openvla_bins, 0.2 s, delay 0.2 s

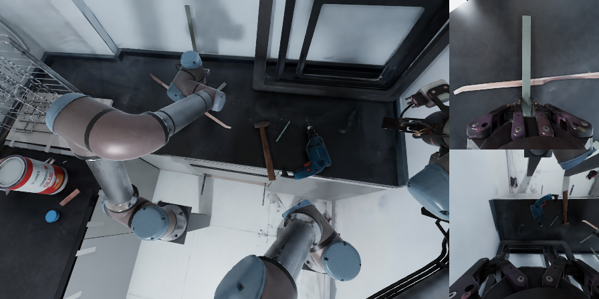R 473 -66 546, 18 -18 97, -98 -14 15, 87. L -100 -254 1082, 10 29 95, -72 -64 27, 20. Camera 967, -9 -31 -95

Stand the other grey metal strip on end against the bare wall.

128 128 128 128 128 128 255 136 99 108 158 138 107 1
